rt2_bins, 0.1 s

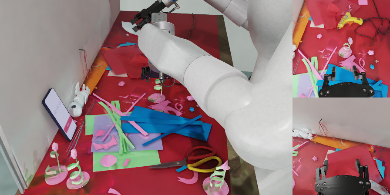R 459 -313 178, 76 25 -59, 29 -96 -3, 71. L 346 6 144, 12 -63 -76, -99 -16 -1, 44. Camera 273 820 661, 10 -80 -59, -99 -13 0

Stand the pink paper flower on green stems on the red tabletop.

0 128 128 128 128 128 128 0 124 116 128 123 128 128 95
